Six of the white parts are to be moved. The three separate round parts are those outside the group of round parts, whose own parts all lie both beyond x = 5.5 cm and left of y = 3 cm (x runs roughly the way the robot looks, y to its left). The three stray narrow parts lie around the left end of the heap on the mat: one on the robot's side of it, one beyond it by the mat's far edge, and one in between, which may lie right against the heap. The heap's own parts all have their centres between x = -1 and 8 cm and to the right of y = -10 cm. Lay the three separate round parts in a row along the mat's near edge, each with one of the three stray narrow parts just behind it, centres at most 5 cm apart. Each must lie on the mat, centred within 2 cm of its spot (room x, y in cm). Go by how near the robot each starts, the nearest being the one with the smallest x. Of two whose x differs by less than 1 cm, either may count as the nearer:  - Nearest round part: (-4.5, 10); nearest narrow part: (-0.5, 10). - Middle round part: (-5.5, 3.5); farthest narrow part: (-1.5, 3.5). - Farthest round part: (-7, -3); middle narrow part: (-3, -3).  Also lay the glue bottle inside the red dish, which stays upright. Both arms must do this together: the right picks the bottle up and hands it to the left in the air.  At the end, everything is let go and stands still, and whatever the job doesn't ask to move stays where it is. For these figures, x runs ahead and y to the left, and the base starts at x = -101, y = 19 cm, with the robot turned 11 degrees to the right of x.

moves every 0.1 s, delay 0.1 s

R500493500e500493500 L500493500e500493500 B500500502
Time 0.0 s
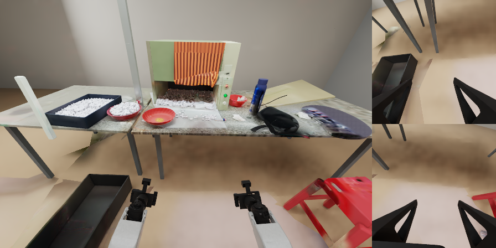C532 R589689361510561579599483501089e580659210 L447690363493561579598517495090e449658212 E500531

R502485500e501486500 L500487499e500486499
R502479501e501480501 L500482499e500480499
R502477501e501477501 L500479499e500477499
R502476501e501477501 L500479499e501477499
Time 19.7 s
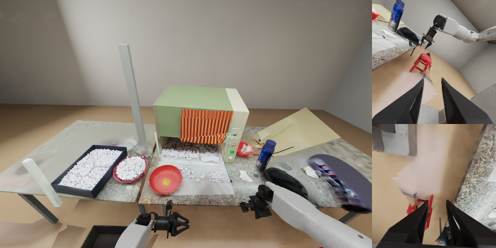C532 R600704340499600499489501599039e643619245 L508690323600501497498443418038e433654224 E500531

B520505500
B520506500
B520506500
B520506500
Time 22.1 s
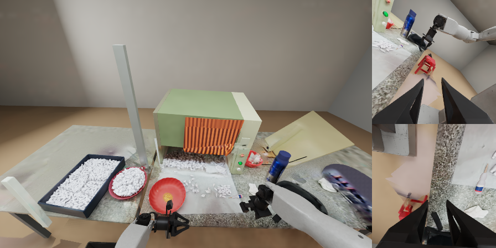C532 R604705341499600499488501599039e648620247 L511690323600501498499443418038e438655223 E500531

B520505500
B520505500
B520505500
B520506500
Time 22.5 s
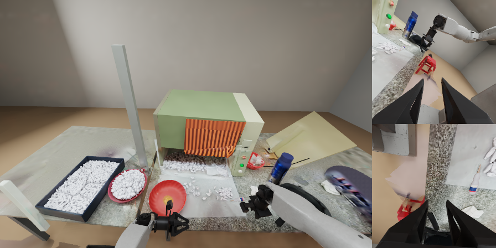C531 R604701341499600499488501599039e647617247 L512687324600501498498443418038e437651224 E500531

B520506500
B520506500
B520506500
B520506500
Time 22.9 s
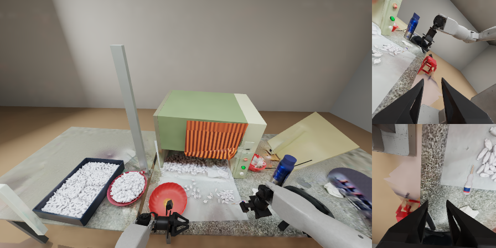C532 R601705340499600499488501599039e645620245 L509690322600501498499443418038e435655222 E500531

B520506500
B520506500
B520505500
B520505500
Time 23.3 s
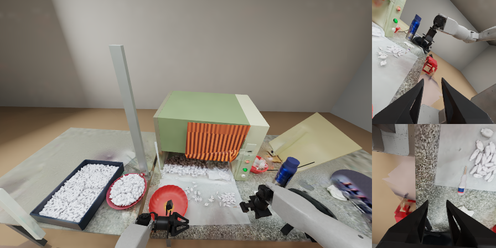C531 R598701342499600499489501599039e641617247 L505687325600501497498443418038e431651226 E500531

B520505500
B520506500
B520506500
B520506500
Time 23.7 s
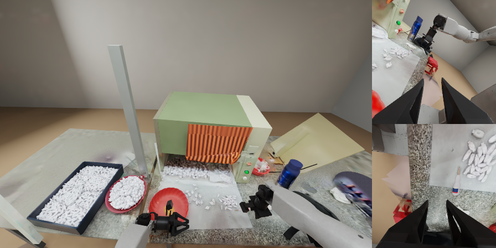C532 R600705342499600499488501599039e643620247 L507690324600501498499443418038e433655224 E500531

B520506500
B520506500
B520506500
B520505500
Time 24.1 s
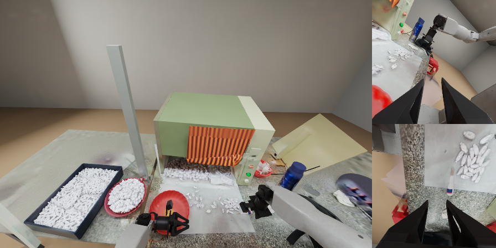C532 R601705340499600499488501599039e644620245 L508691322600501498499443418038e434655223 E500531

B520505500
B519505500
B519506500
B519506500
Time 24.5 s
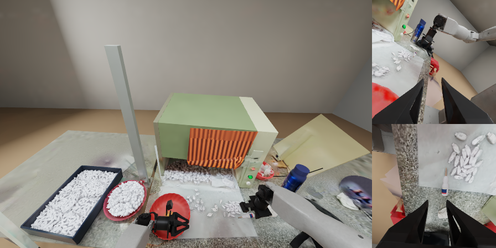C532 R600703340499600499489501599039e643619245 L507689323600501497498443418038e433653223 E500531

B520506500
B520506500
B520506500
B520506500
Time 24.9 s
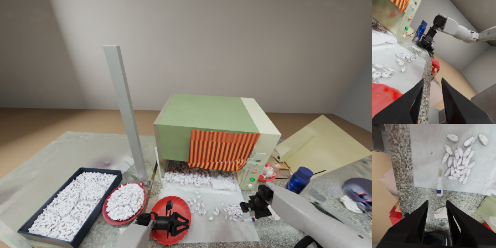C531 R596702338499600499490501599039e638618242 L503688322600501496497443418038e428652223 E500531

B520505500
B520505500
B515504500
B510503500
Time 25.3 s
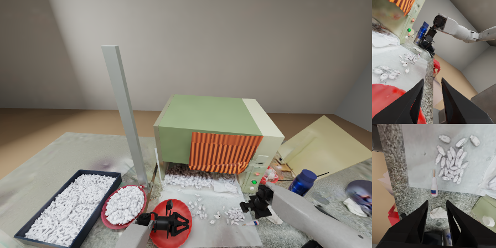C532 R599703341499600499489501599039e642619246 L506689324600501497498443418038e432653224 E500531

B506502500
hold
hold
hold
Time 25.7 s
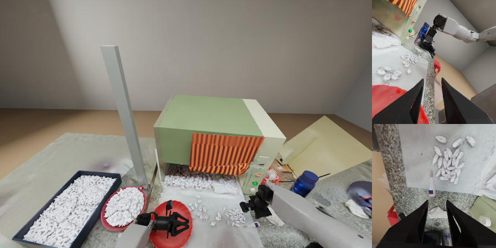C532 R600704340499600499488501599039e642619244 L507689322600501498498443418038e433654223 E500531

hold
R502512495
R504523492
R504522490
R500521489
R499517495
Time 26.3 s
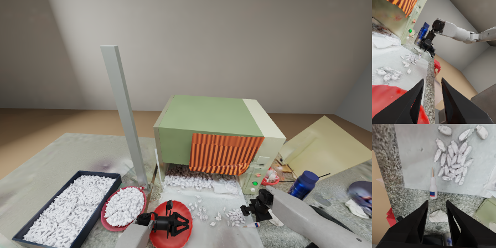C532 R602710337499600499489501599039e642621243 L507689322600501498498443418038e433654223 E500531

R499515497
R500512497
R500509497
R500509497
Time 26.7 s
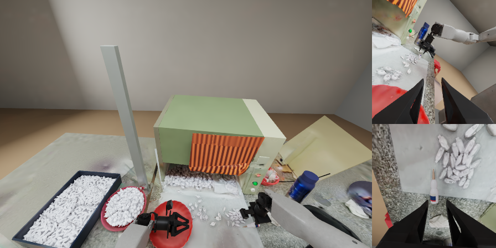C532 R602715337499600500489500599039e640622243 L507689322600501498498443418038e433654223 E500531

R498508498
R498507499
R498507499
R499506499
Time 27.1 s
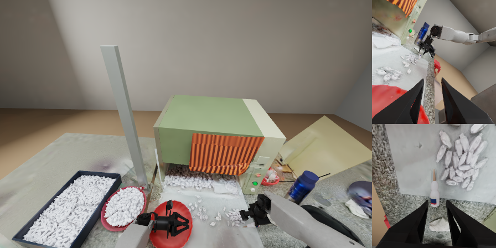C532 R602718336499600500489500599039e639623243 L507689322600501498498443418038e433654223 E500531

R498504498
R498501499
R498500499
hold
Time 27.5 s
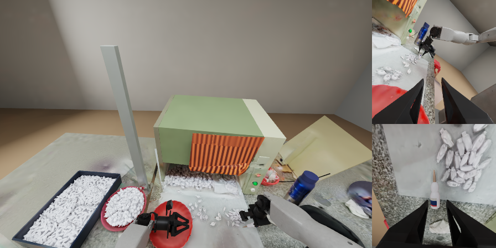C532 R602720336499600499489500599039e638624243 L507689322600501498498443418038e433654223 E500531

hold
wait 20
R500501500
R499504499
R499505499
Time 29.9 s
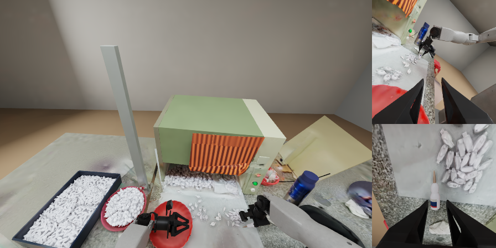C532 R602721336499600500489500599039e638624243 L507689322600501498498443418038e433654223 E500531

R498505498499499499500
R499505499
R499503500
R500503501
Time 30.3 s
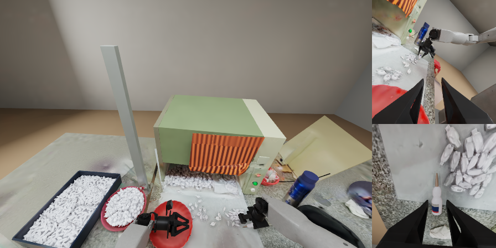C532 R601724335500600498488502599039e637626243 L507689322600501498498443418038e433654223 E500531

R501504501
R500503501
R499501501
R499501501
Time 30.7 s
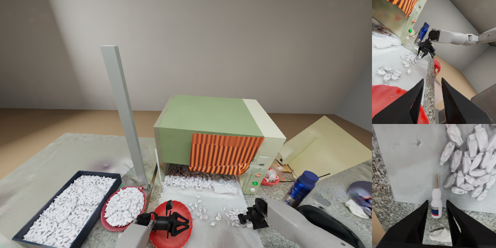C532 R601726335500600498488502599039e636626243 L507689322600501498498443418038e433654223 E500531

R500501501
R500501501
R500501501
R500501501
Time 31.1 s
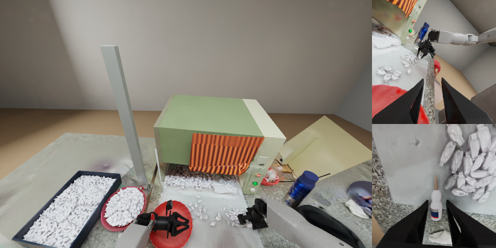C532 R601727335500600498488502599039e635627244 L507689322600501498498443418038e433654223 E500531

R500501501
R500500500
hold
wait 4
R500499500500500500468
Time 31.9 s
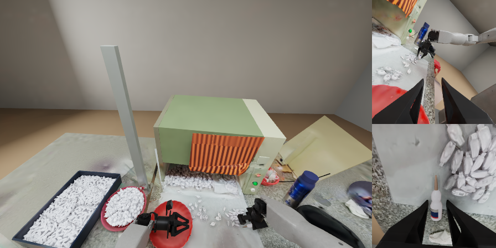C532 R601727335500600498488502599039e635627244 L507689322600501498498443418038e433654223 E500531

R500500500500500500468
R500499501501500500481
R500499503502500500494
R500499503502500500494
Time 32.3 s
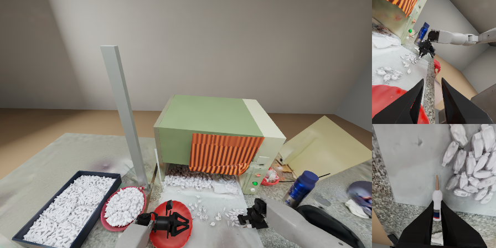C532 R601727334500600496488504599014e635627244 L507689322600501498498443418038e433654223 E500531

R500499503502500500494
R500492503
R500486503
R501478501
R504472501
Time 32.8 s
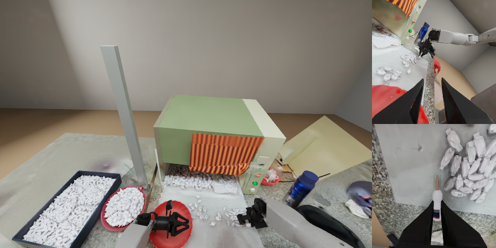C532 R599725335500600498486502599014e636626243 L507689322600501498498443418038e433654223 E500531

R505469502
R504469503
R504479502
R503489503
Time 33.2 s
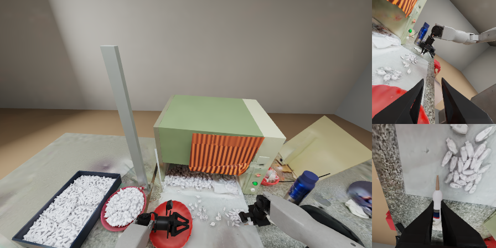C532 R600716334500600498486502599014e640623242 L507689322600501498498443418038e433654223 E500531

R502495502
R502496501
R501496501
R501496501
R502497501
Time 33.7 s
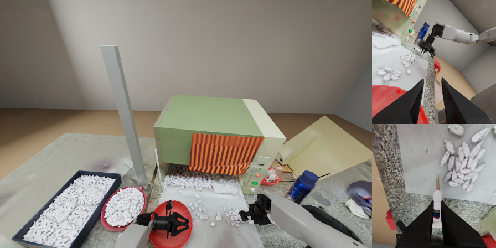C532 R600715334500600498486502599014e641622242 L507689322600501498498443418038e433654223 E500531

R502497501
R501497501
R501497501
R500498501
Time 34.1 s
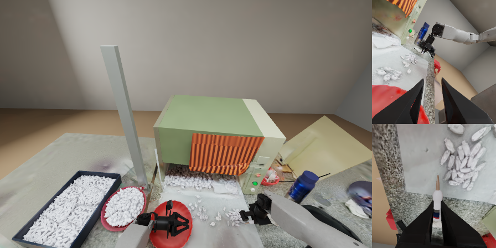C532 R601714334500600498487502599014e641622242 L507689322600501498498443418038e433654223 E500531

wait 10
R500498500
hold
hold
hold
R489494498497503506490
R477489496495505512490
R470487496494506516490
R466489493494506517490
R464490491493506517490
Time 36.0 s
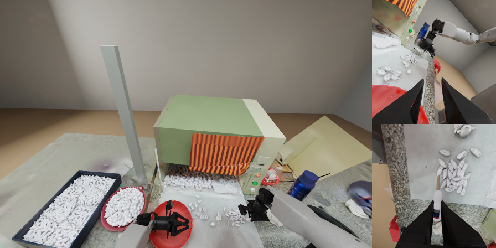C532 R593709335483598493495506600014e640623242 L507689322600501498498443418038e433654223 E500531

R464491489492506517490
R464489492493506518490
R465488493493506517490
R466489491493506517490
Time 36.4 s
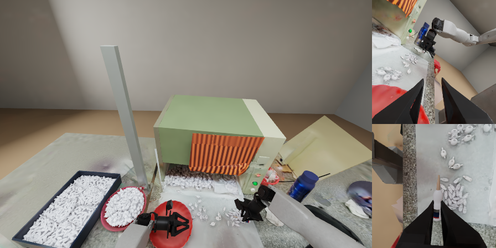C532 R579704333458590487501515599014e636627241 L507689322600501498498443418038e433654223 E500531

R465489491493507517490
R465489491493507517490
R465489490492506517490
R464489491492506518490
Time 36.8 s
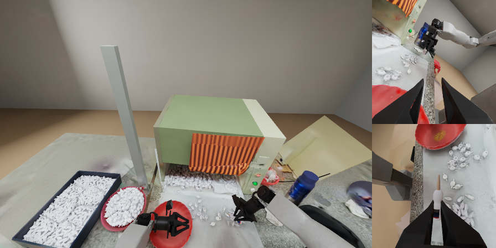C532 R566698331436575485506524597014e632631239 L507689322600501498498443418038e433654223 E500531

R464489492493507518490
R464489491493507518490
R464489490492507517490
R464489490492506517490
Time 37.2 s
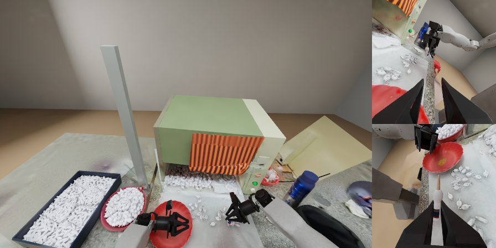C532 R552692329418555486508535593014e626637235 L507689322600501498498443418038e433654223 E500531

R464488491493506518490
R463488492493507518490
R462488492492507518490
R460491492493506516490
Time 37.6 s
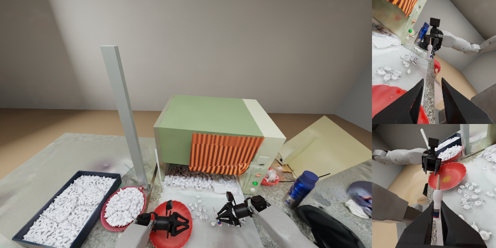C532 R539686328406532491506546589014e617643231 L507689322600501498498443418038e433654223 E500531

R459493494494506515490
R467494495495504512490
R471496496496503509490
R474497498497503507490
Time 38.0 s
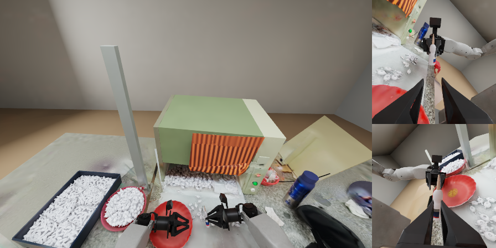C532 R526684326401513495503553585014e606649227 L507689322600501498498443418038e433654223 E500531

R477497499497503507490
R479497498497502506490
R484497499498502505490
R490498499499502503490
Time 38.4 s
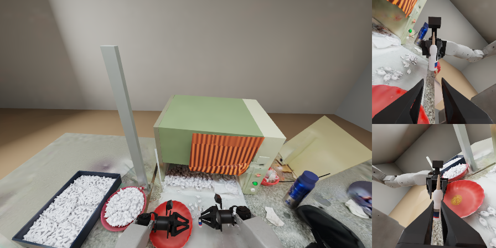C532 R518682326400505498501556583014e600652226 L507689322600501498498443418038e433654223 E500531

R492499499
R492499499499501502490
R491498499499501503490
R490498499499501503490
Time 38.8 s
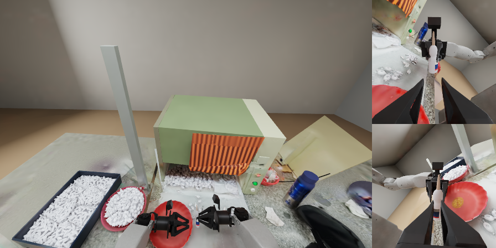C532 R515682326400502500501557582014e597652225 L507689322600501498498443418038e433654223 E500531

R490499499
R492499499499501502490
R495499499
R497499499
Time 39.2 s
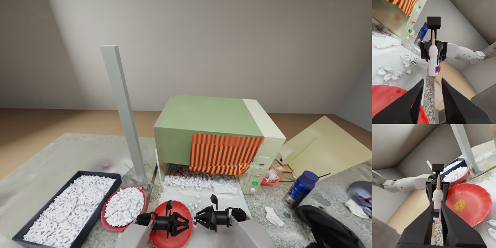C532 R512682326400500501501558582014e595653225 L507689322600501498498443418038e433654223 E500531

hold
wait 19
L509497500
L515496500499500500500
L517496499
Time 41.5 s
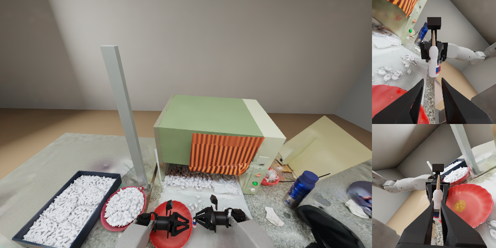C532 R512682326400499501501558581014e595653225 L507690322600501498499442418038e433654223 E500531

L517496498499500499500
L513497499
L510498500
L510498500
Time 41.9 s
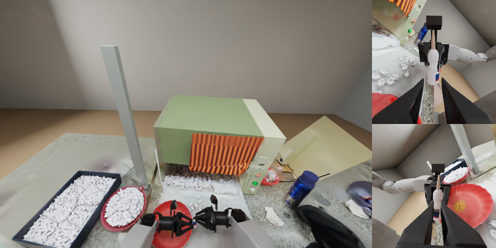C532 R512682326400499501501558581014e595653225 L513689322600500498499442419038e436654222 E500531

L508498500
L508498500
L508498500
L508498500
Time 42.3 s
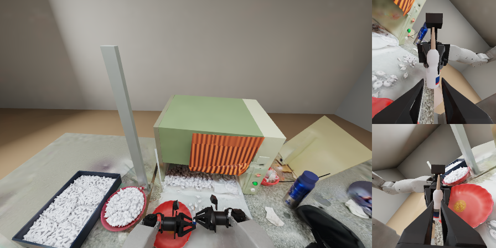C532 R512682326400499501501558581014e595653225 L515689322600500498499442419038e437655222 E500531

L505498500500500500471
L503497500500500500471
L501497501500500500484
L501497501500500500493
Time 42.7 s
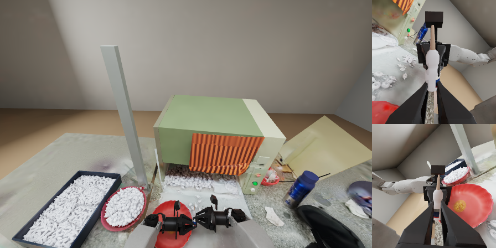C532 R512682326400499501501558581014e595653225 L516689321600500498499441419016e438655222 E500531

L501498500499500500493
L501497500500500500493
L501498500
L501498500
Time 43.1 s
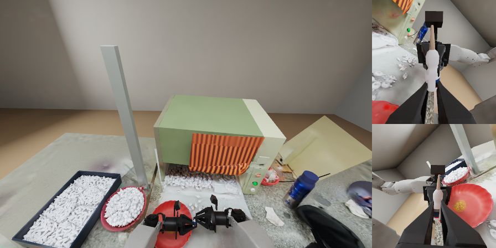C532 R512682326400499502501558581014e595653225 L517689321600500498499442419016e438655222 E500531

L501498500
L501498500
L501498500
L501498500
L500498500
hold
hold
hold
L500498500
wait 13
R500499500500500500523
R500499500500500500523
R500498500500500500518
hold
hold
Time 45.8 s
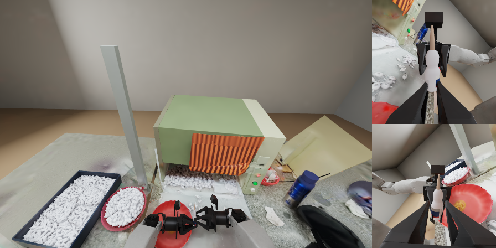C532 R512682326400499502501558581035e595653225 L517689322600500499499442419016e438655222 E500531

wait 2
R514499500500499499500 L490499500
R529500500 L480499500500500501490
R538502502503497493500 L473501501501501506490
R542504506505496487500 L468503503501502510490
